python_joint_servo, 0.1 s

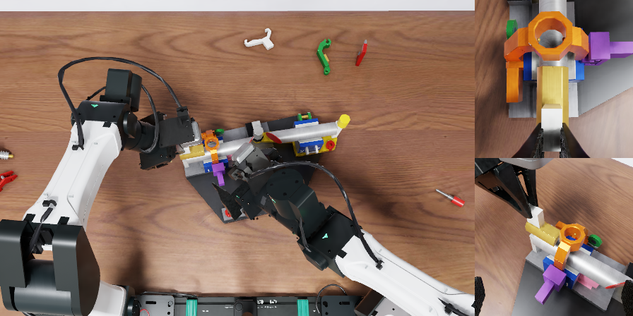R joints 46 72 34 9 -1 1, 266 28 171, 61 64 -47, 72 -70 -2, 94. L joints -4 96 70 -54 29 72, 328 146 126, 12 -49 -87, -98 -20 -3, 12. Camera 41 24 908, 32 0 -95, 0 -100 0
right.servo_j([0.805, 1.252, 0.601, 0.165, -0.017, 0.024])
right.gripper.move(0.094)
left.servo_j([-0.068, 1.682, 1.221, -0.934, 0.507, 1.253])
left.gripper.move(0.012)

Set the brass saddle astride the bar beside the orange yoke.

right.servo_j([0.807, 1.259, 0.599, 0.167, 0.002, 0.029])
right.gripper.move(0.095)
left.servo_j([-0.068, 1.706, 1.216, -0.925, 0.507, 1.243])
left.gripper.move(0.000)
